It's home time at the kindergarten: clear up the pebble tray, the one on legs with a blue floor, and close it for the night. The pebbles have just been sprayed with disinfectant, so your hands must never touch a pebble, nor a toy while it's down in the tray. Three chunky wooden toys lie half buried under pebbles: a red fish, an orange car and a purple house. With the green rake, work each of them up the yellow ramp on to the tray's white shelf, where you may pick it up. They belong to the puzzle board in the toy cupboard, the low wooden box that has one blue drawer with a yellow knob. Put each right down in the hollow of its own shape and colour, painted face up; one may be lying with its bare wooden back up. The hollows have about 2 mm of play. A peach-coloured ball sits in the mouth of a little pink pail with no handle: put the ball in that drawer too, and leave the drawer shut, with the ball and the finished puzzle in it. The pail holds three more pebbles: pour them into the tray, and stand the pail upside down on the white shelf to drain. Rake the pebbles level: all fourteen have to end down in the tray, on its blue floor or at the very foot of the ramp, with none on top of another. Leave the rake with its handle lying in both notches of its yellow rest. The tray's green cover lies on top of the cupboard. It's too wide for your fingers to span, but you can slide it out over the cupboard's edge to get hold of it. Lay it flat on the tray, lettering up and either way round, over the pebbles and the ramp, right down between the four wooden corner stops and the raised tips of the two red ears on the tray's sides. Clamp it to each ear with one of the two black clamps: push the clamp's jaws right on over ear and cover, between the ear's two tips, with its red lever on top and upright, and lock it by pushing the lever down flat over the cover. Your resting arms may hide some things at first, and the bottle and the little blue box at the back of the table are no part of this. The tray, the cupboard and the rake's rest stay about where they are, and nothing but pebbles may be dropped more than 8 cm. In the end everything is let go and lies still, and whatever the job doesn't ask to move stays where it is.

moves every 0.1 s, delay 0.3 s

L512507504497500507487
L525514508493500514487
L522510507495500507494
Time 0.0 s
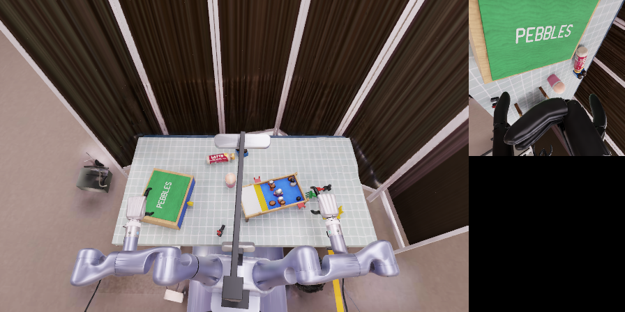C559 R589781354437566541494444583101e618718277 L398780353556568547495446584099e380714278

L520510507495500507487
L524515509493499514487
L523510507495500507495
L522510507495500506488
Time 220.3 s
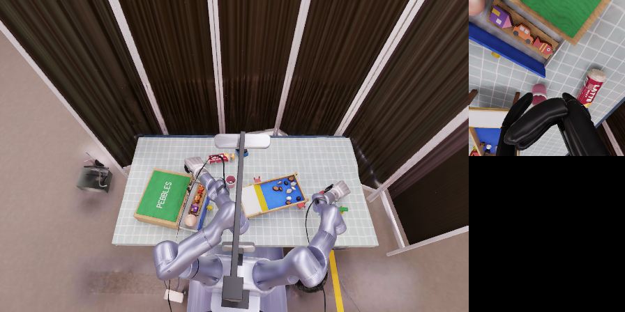C559 R635831390467575558586498551089e594741316 L449781391520598510464498593040e498699306

R498504499
R498505499
R498505499
R497505499
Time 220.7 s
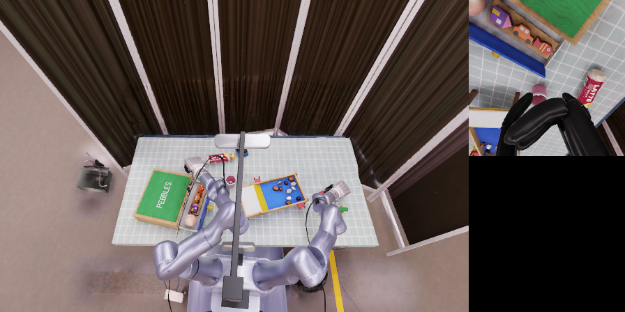C559 R635831390467574558586498551089e594741316 L449781391520598510464498593040e498699306

R496504499
R496504498
R496505498
R495505498
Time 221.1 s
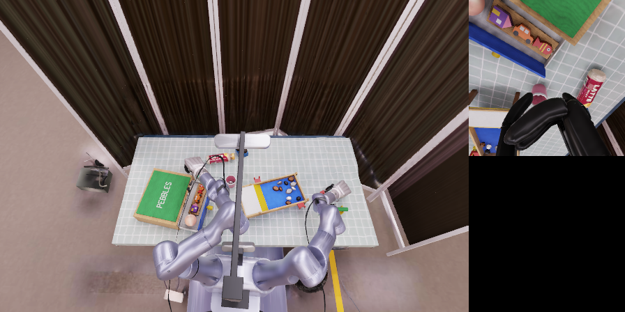C559 R636831391468574559586497551089e593741316 L449781391520598510464498593040e498699306

R495505498
R496505498
R496485498
R496466498
R503451501
R506448501
R500463500497499497500
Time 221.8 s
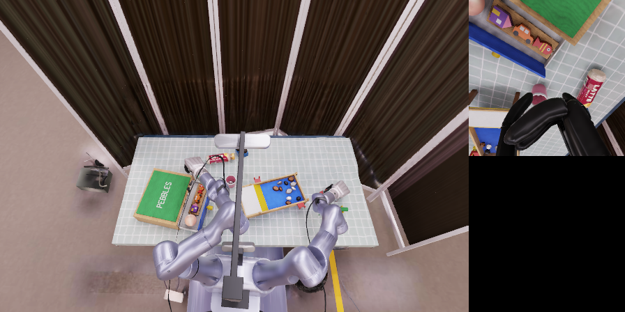C559 R634829390466575557585499552090e596737316 L449781391520598510464498593040e498699306

R499476501494497495500
R494490500491495494500
R494496499489494492500
R493500499488493492500
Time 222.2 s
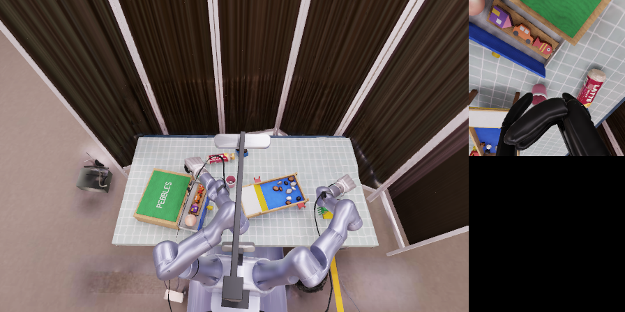C559 R635812390468578554585498553090e601723316 L449781391520598510464498593040e498699306

R493502499488493491500
R492503499488494491500
R491503499487494492500
R494502500493496496500
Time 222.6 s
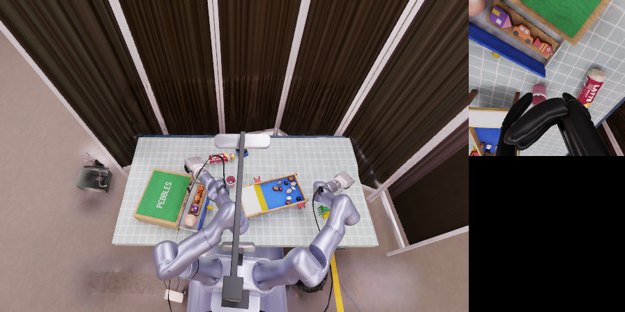C559 R633810389473589537579498561090e598720320 L449781391520598510464498593040e498699306

R497501500
hold
hold
hold
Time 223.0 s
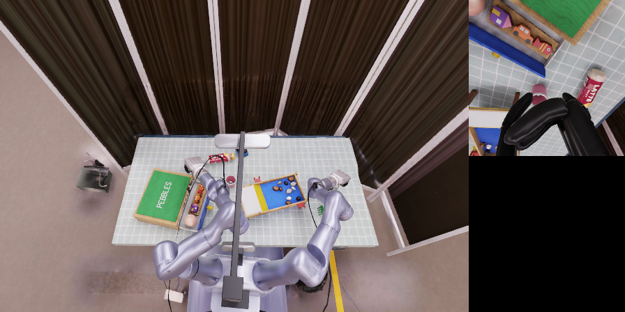C559 R630811389479595523575500566090e593720323 L449781391520598510464498593040e498699306

R501503500
R501505500
R500508500
R499509500
R499508500
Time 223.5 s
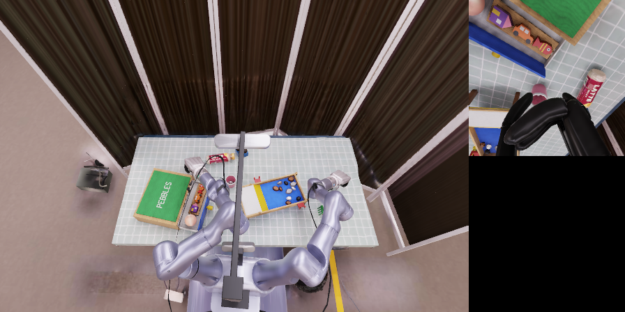C559 R630812389479595523575500566090e593720323 L449781391520598510464498593040e498699306

R499508499
R499508500
R499508500
R499508500
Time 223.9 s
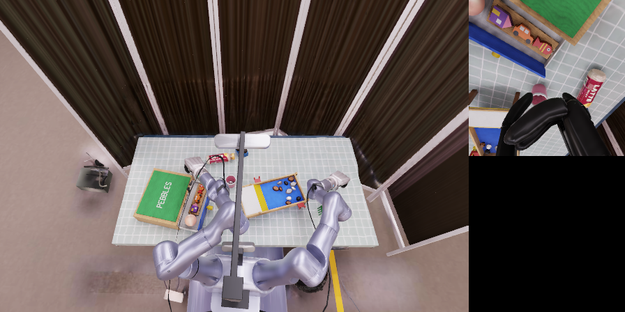C559 R630814389479595524575500566090e593723323 L449781391520598510464498593040e498699306

R499508499
R499508499
R499508500
R499508500
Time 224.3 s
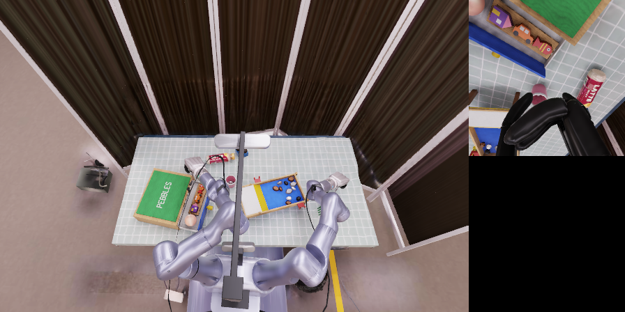C559 R631817389479595524575500566090e592725323 L449781391520598510464498593040e498699306

R499508500
R499508500
R499508500
R499509500
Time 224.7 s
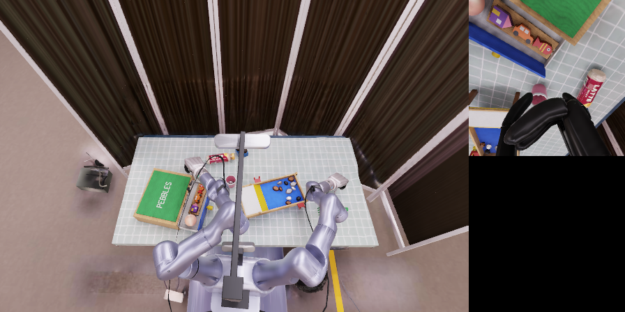C559 R631819389479595523575500566090e591728323 L449781391520598510464498593040e498699306

R499509500
R499506499
R499503499
R499501500
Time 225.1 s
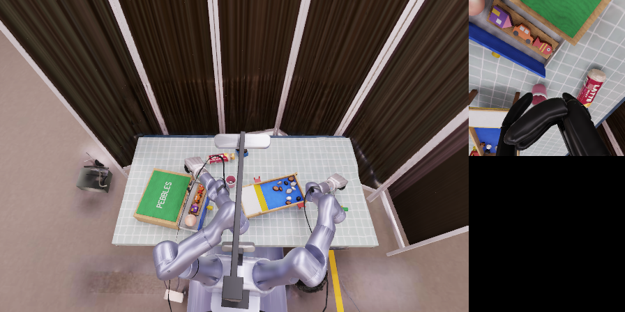C559 R631822389479595524575500566090e590730323 L449781391520598510464498593040e498699306

hold
hold
R499501500500500500460
R499501500500500500460
R499500500500500500469
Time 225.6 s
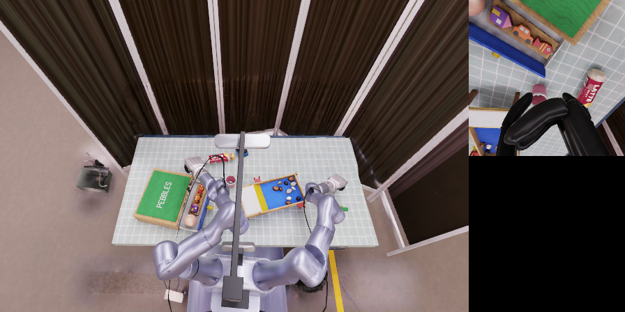C559 R631823389479595523575500566090e590731323 L449781391520598510464498593040e498699306

R500500500500500500487
R500500501500500500495
hold
hold
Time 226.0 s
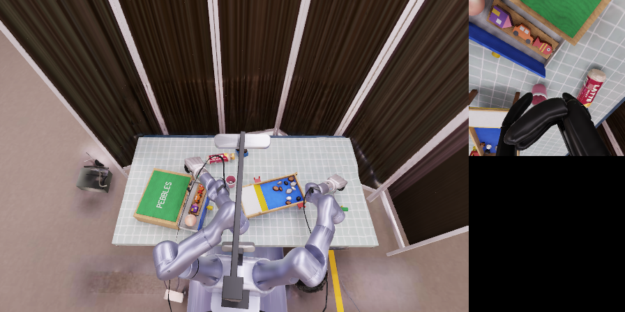C559 R631823389479595523575500566040e590731323 L449781391520598510464498593040e498699306

R498501500
hold
R499500500500500500486
R499500500500500500486
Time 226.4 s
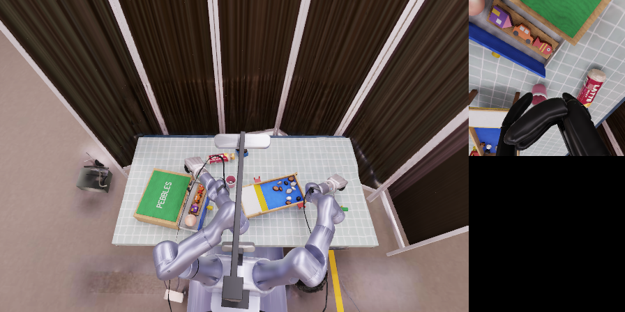C559 R631823389480595524575500566037e590731323 L449781391520598510464498593040e498699306

R499500500500500500495
hold
hold
hold
hold
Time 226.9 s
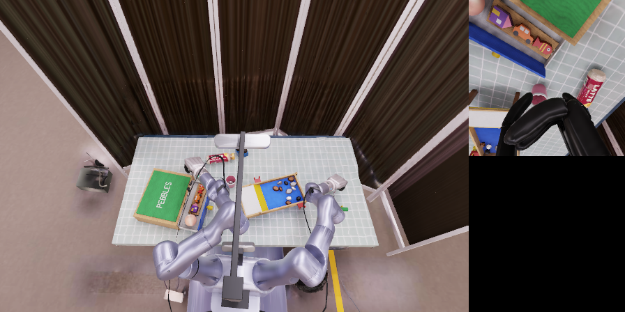C559 R631823389480595523575500566023e590731323 L449781391520598510464498593040e498699306

R499500500500500500478
R499500500500500500478
R500500501500500500488
R500500501500500500488
R500501500500500500488
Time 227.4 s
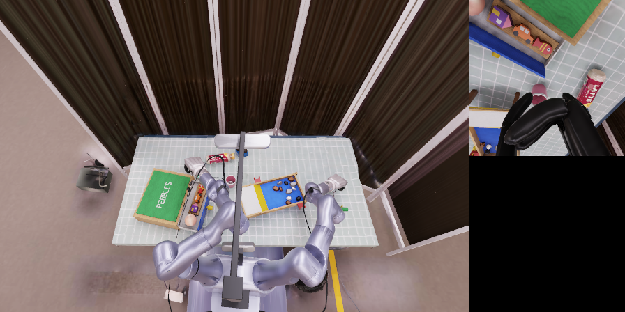C559 R631823389480595523575500566017e590731323 L449781391520598510464498593040e498699306

hold
hold
hold
hold
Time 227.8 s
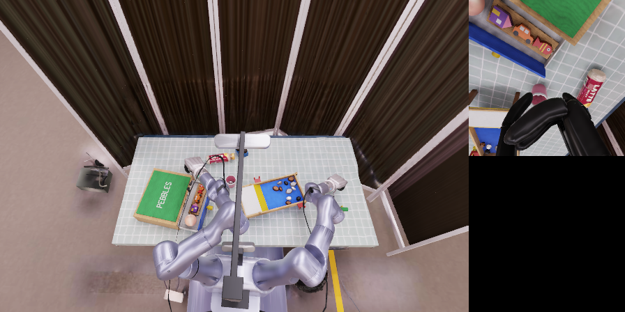C559 R631823389480595523575500566017e590731324 L449781391520598510464498593040e499699306

L501502499500500499500e501501499
L504505498500498496500e500501500
L508509496500496492500e499500501
L514514496502493486500e498499502
L519518494502491482500e497497503
L522520492501489480500e496496504
L528520492502487476500e496496505
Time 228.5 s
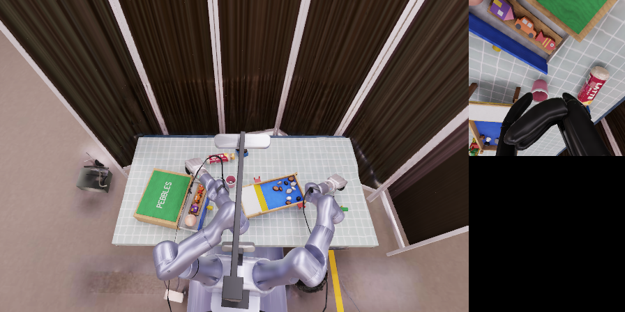C559 R631823389480595523575499566017e590731324 L452783390528595512460500592040e498698307

L534519494503484471500e495495505
L536518493502483470500e494495506
L539514496503479466500e494495506
L541509498503477465500e493494507
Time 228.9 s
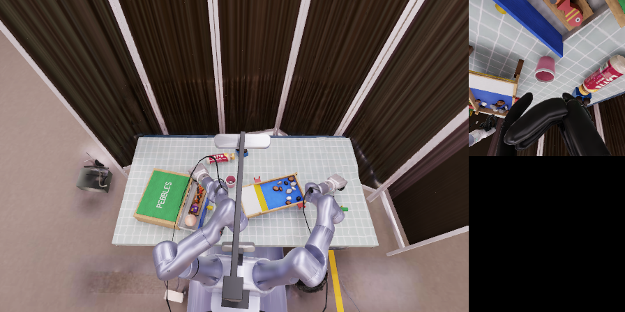C559 R631823389480595523575499566017e590731324 L462791388554581522447513584040e497697308

L541504501503475463500e493494507
L540498505504473462500e493494507
L536493508503471461500e492494508
L531487513503467459500e490493508
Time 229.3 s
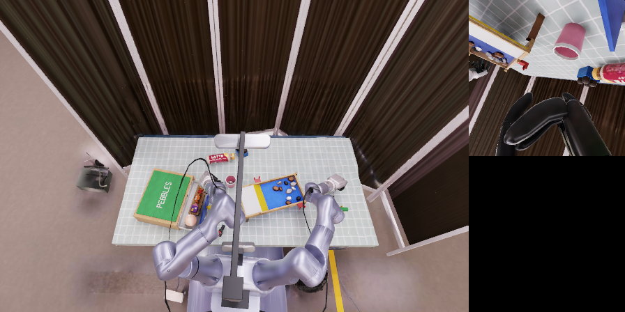C559 R631823389480595523575499566017e590731324 L478795386576547546436539566040e494694311

L525484513503467460500e490493508
L517480516503465459500e490493508
L508478518502462458500e489493508
L500479517502463459500e489493508
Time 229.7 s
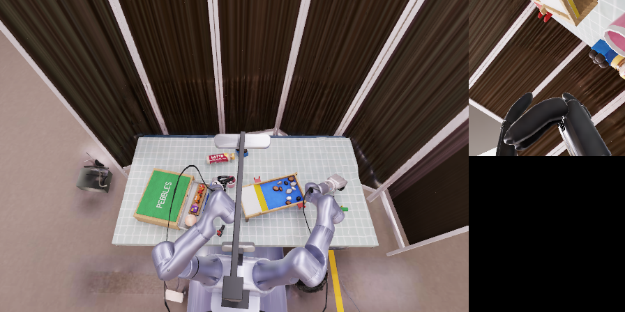C559 R631823389480595523575499566017e590731324 L493792390561503579445573541040e491692314

L492480515502462460500e488493508
L483482512501461461500e488493507
L476485508501460461500e488493507
L472490504501460463500e488493507
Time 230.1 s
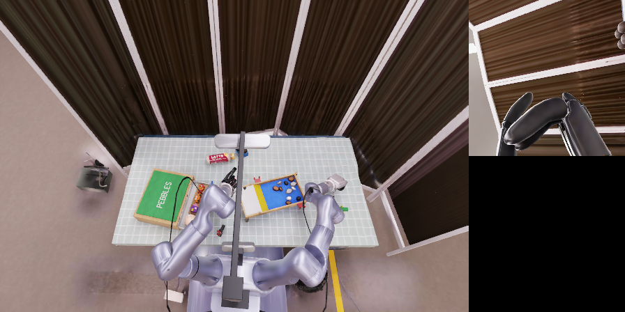C559 R631823389480595523575499566017e590731324 L495783397504479598481596521040e487689317

L468494499501460464500e488494507
L467498493500460466500e488494506
L467502488500461467500e487494506
L468506483500462469500e488495506
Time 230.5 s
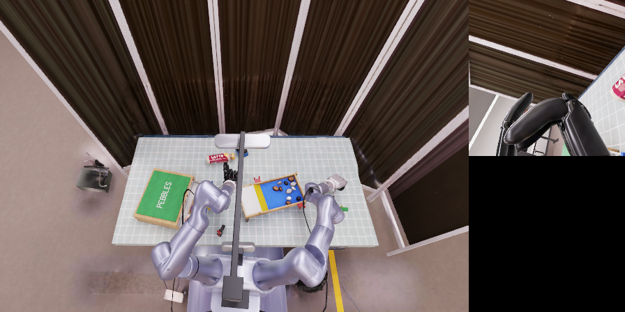C559 R631823389480595523575499566017e590731324 L485777400441495581523594523040e482686320

L470508479501463472500e488496505
L474510475500463474500e489496505
L477512472500465476500e489496504
L481512471500467478500e489496504
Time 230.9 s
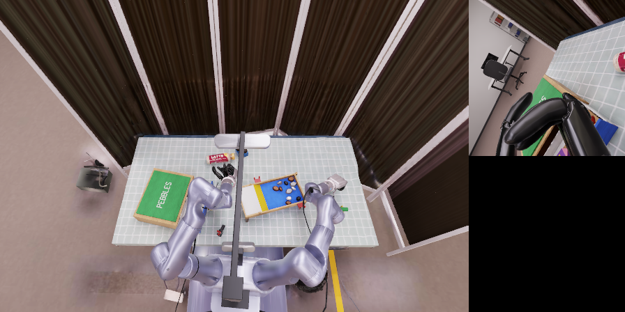C559 R631823389480595523575499566017e590731324 L471778395413531537546577544040e477684323

L484511470500470481500e490496503
L488510471500472483500e491496503
L491509472499474485500e491497502
L494508474499476487500e492497502
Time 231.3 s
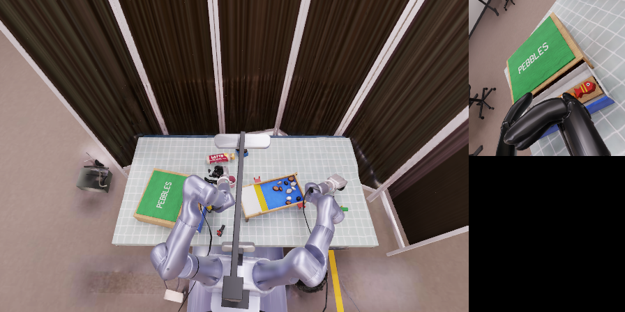C559 R631823389480595523575499566017e590731324 L462783384421561494542562566040e473682324

L496507477500480489500e494498502
L498506480500483491500e495498502
L498504484499487494500e496499501
L499503488499491496500e497499501
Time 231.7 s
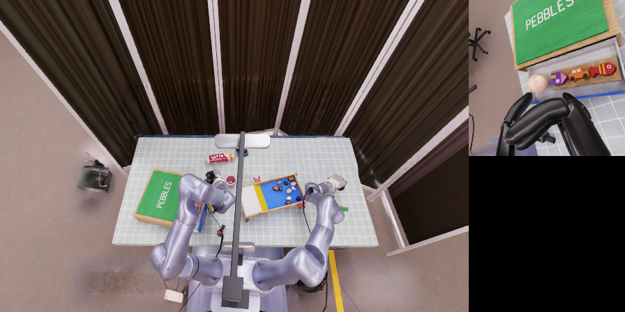C559 R631823389480595523575499566016e590731324 L459787373442575469528555579040e470681325

L500502493500494497500e498500501
L500501497e499500501
hold
hold
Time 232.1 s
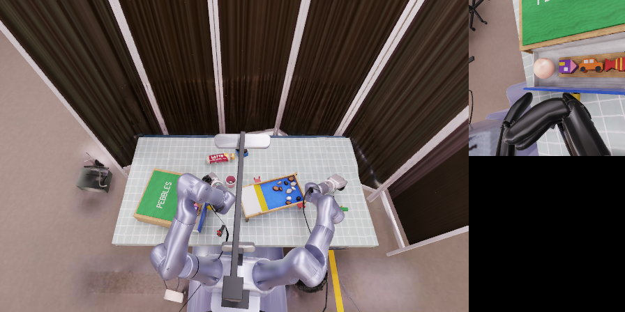C559 R631823389480595523575499566016e590731324 L458788367454579459519553583040e468681326

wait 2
R500490500 L506514499
R500480500 L511528497499500499500
R504472501 L513535495497501499500
R506469503 L512535498
R504471502 L511536500
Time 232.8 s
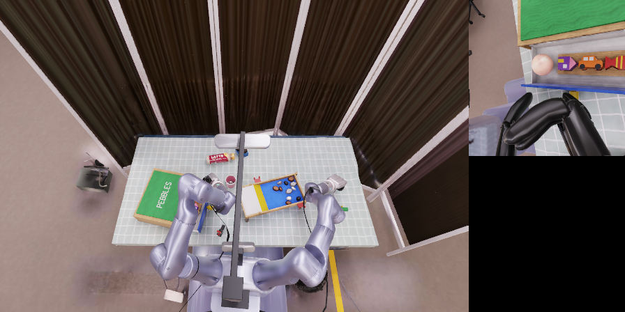C559 R629822388478595522575501567016e590729323 L459792366457580459518552583041e470683327

R503471502 L510536499
R504471502 L508536499500501501500
R504470502 L506536500501501502500
R503472501 L505534500
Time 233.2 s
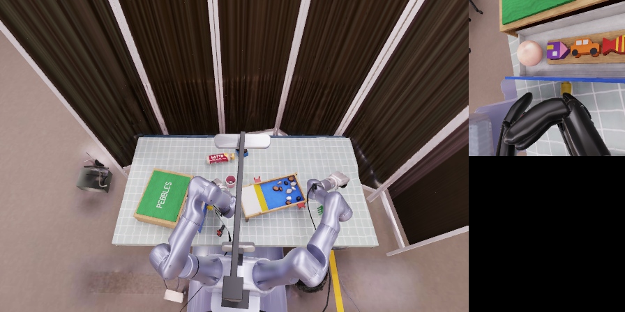C559 R630813388479595523575501567016e593721323 L464806366458580457519554582041e475695329

R502472499500498500490 L498532496
R500472496500495501490 L492532491
R500474493500492502490 L490526489
R500478490499491502490 L493519490
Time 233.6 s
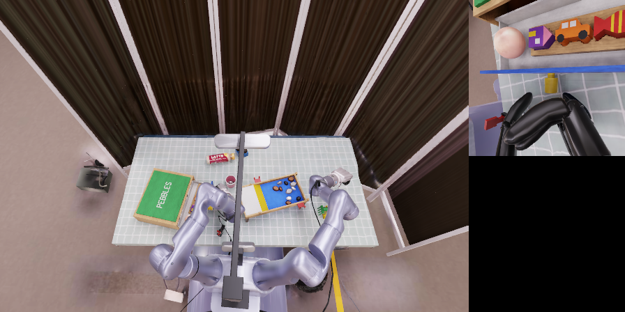C559 R629803388478595522574501567016e596712321 L467820366457580458518553583041e480709330

R499482487499489502490 L496510495
R498484486500488502490 L498504498
R497488484499487503490
R497489484499485503490
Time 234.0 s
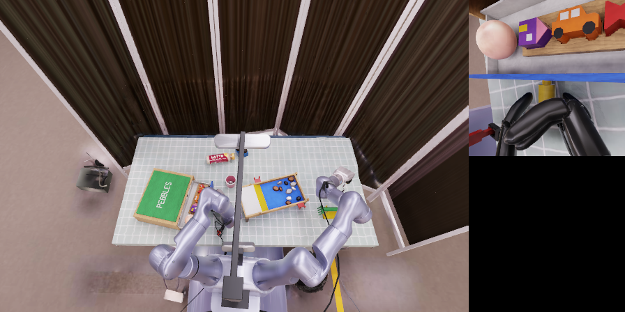C559 R627795385472594517565506576016e600702315 L464829362457580458518553583041e481717329

R497489484499485503490
R497490483498485503490
R496490483498486504490
R496491482499486504490
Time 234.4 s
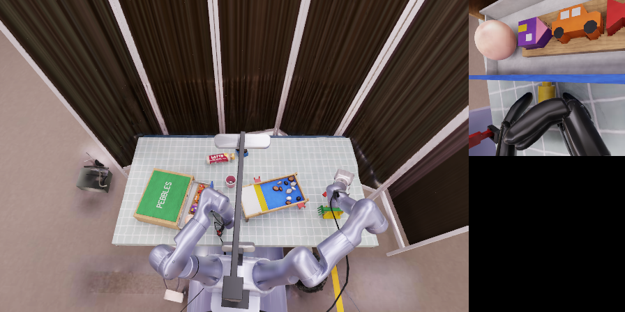C559 R624792378464593509548510587016e606694304 L464829362456580458518553582041e481718329

R495492483499485503490
R494493482498485502490
R492493483499485502490
R491494483500485503490
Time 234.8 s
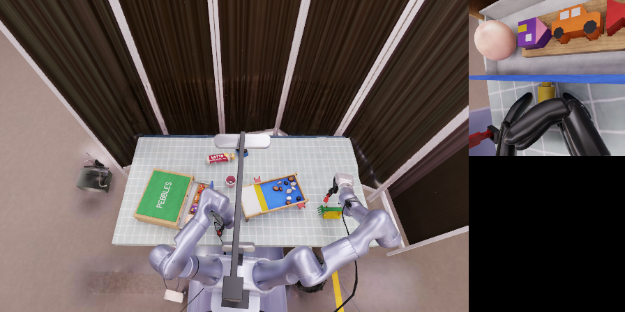C559 R620789371457590498527515595016e609689293 L464830362456580458518553582041e481718329

R489496482500486503490
R488497483500486502490
R485497483500485501490
R483498483501485501490
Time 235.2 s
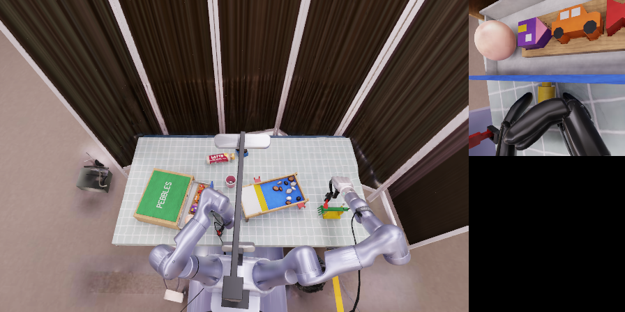C559 R615787365454588487505517598016e612690282 L464830362456580458518553582041e481718329

R481500484501486501490
R478501484501486502490
R475502484502485501490
R474503484503485500490
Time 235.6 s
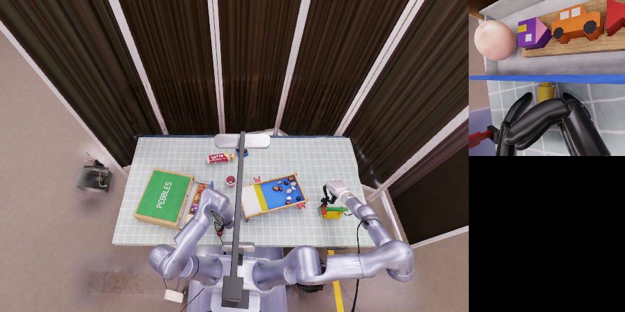C559 R608786358456587477483517597016e615694272 L464830362456580458518553582041e481718329

R471504485504485500490
R470504485504486500490
R481503491502492500490
R482503492503492499490
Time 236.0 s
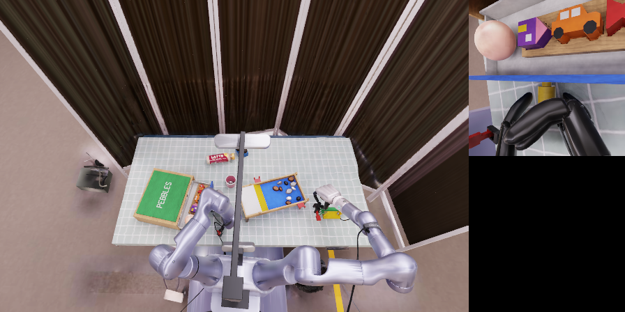C559 R597787351461587471462513591016e616699265 L464830362456580458518553582041e481718329

R476505491505489498490
R477504491503492500490
R477504491503492500490
R474506490505489498490
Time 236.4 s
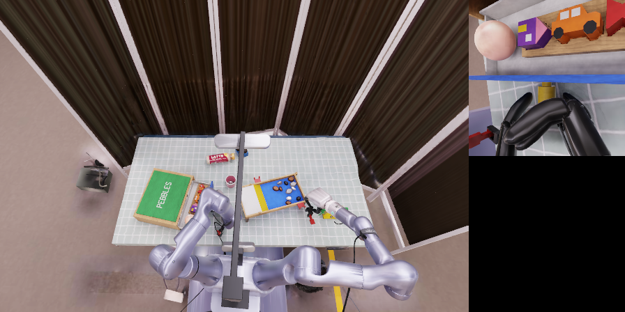C559 R585789346467589469446509584017e616704261 L464830362456580458518553582041e481718329

R477505491504491499490
R478505491503491499490 Le496502503
R474506490504489499490 Le496502503
R476505491503491499490
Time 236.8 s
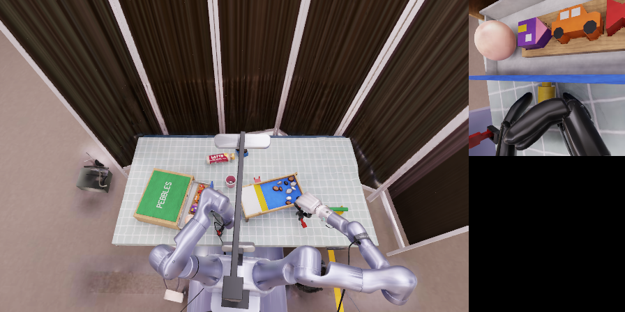C559 R575791343471591469436506577017e616709258 L464830362456580458518553582041e481718329

R476505491504491499490
R473506490505489498490
R477505491503491500490
R478507493504491499490
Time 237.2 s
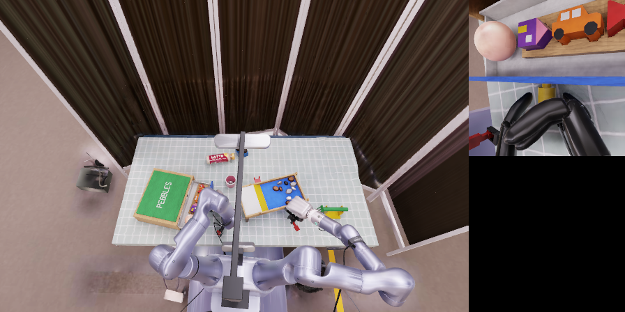C559 R565793339476592470426503568017e616713257 L464830362456579458518554582041e480718330

R475511492505490498490
R478519492503492499490
R487524496502495500490
R496527500
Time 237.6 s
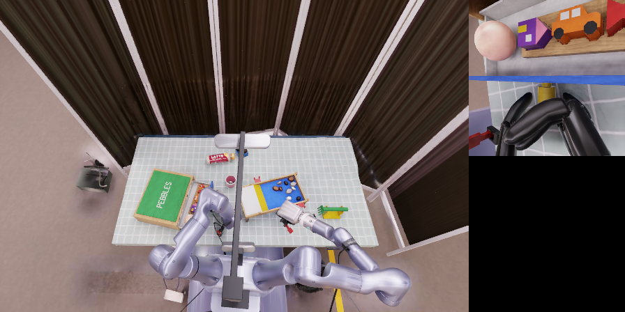C559 R555796335482594472417501556017e616718258 L464830362456579458518553582041e480718330

R498525500
R500521501
R500511501
R501509501
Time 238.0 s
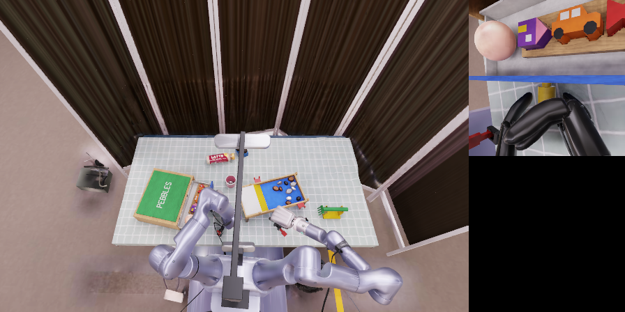C559 R550805333484595473414499551017e615727259 L464830362456579458518553583041e480718330

R502511501
R502512501
R501509501
R501508500
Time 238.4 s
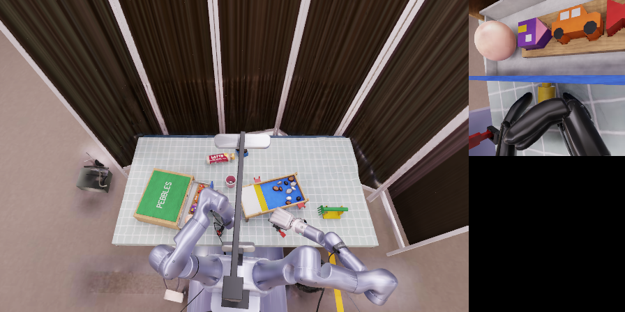C559 R550810333483595473414499551017e614733258 L464830362456579458518553583041e480718330

R502508500
R502509500
R502508501
R502505501
